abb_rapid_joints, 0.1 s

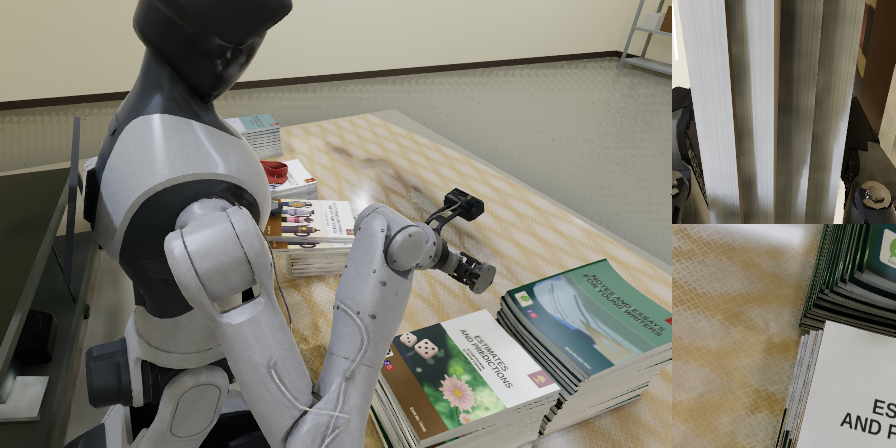R joints -69 -48 83 -136 -57 25 80, 454 -241 317, 81 11 -57, 16 -99 3, 121. L joints -51 60 75 -92 133 39 52, 261 344 140, 83 -55 5, 3 -5 -100, 47. Camera -58 -752 853, 35 76 -54, 91 -42 0
T_ROB_R: MoveAbsJ [-68.8,-48.2,82.9,-135.9,-56.9,24.7,79.6], vmax, fine, tool0;
T_ROB_R: g_MoveTo 120.6;
T_ROB_L: MoveAbsJ [-51.2,59.6,75.2,-92.0,133.4,38.8,51.8], vmax, fine, tool0;
T_ROB_L: g_MoveTo 47.5;

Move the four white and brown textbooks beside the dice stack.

T_ROB_L: MoveAbsJ [-51.6,61.8,73.0,-93.9,132.9,38.4,53.2], vmax, fine, tool0;
T_ROB_L: g_MoveTo 3.8;
